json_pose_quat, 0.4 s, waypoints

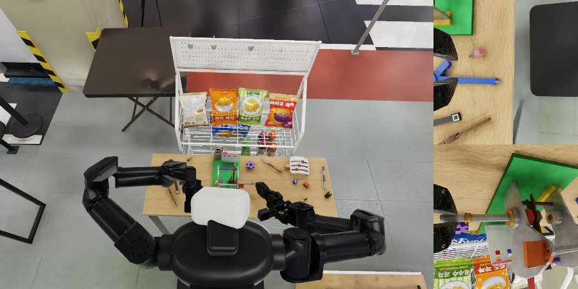R 387 -203 76, 77 47 -43, 49 -3 87, 11. L 317 118 116, 8 -1 -100, 3 100 -1, 29. Camera -112 20 1347, 50 -1 -86, 0 -100 1
{"right": {"position": [0.387, -0.203, 0.076], "rotation": [0.196, 0.515, 0.670, 0.498], "gripper": 0.011}, "left": {"position": [0.317, 0.118, 0.116], "rotation": [0.040, 0.014, 0.999, -0.006], "gripper": 0.029}}

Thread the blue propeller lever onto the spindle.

{"right": {"gripper": 0.000}, "left": {"position": [0.310, 0.132, 0.078], "rotation": [0.022, 0.015, 1.000, -0.001], "gripper": 0.030}}
